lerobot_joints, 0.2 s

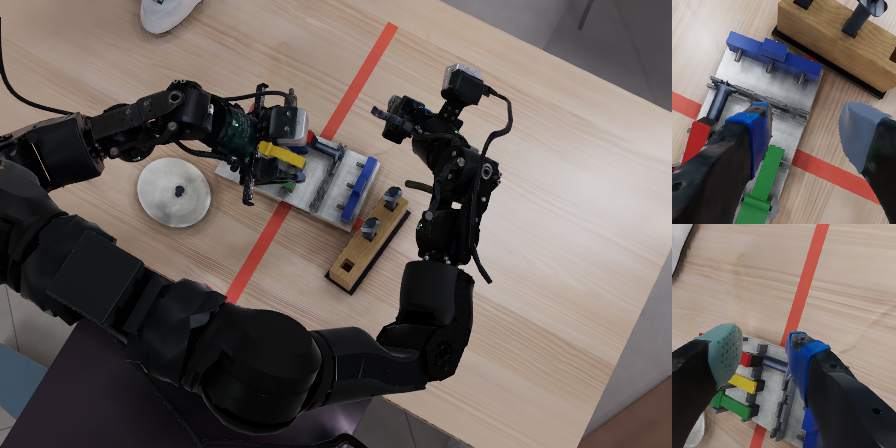R joints 40 36 -33 67 78 6 -54, 415 -112 196, 46 60 -65, 27 -79 -54, 25. L joints -27 -28 45 100 -43 -21 56, 285 -26 173, 25 -65 -72, -91 -40 4, 33. Camera -54 -264 1370, 23 13 -96, 48 -88 0
{"right_j1.pos": 39.7, "right_j2.pos": 35.9, "right_j3.pos": -33.1, "right_j4.pos": 67.3, "right_j5.pos": 78.4, "right_j6.pos": 6.0, "right_j7.pos": -54.1, "right_grip.pos": 27, "left_j1.pos": -26.6, "left_j2.pos": -27.5, "left_j3.pos": 44.7, "left_j4.pos": 99.8, "left_j5.pos": -42.5, "left_j6.pos": -21.0, "left_j7.pos": 55.7, "left_grip.pos": 36}

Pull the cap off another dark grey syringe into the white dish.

{"right_j1.pos": 35.4, "right_j2.pos": 34.7, "right_j3.pos": -24.4, "right_j4.pos": 68.2, "right_j5.pos": 80.9, "right_j6.pos": -1.5, "right_j7.pos": -55.4, "right_grip.pos": 27, "left_j1.pos": -26.8, "left_j2.pos": -20.3, "left_j3.pos": 50.0, "left_j4.pos": 100.2, "left_j5.pos": -36.5, "left_j6.pos": -20.9, "left_j7.pos": 54.2, "left_grip.pos": 37}
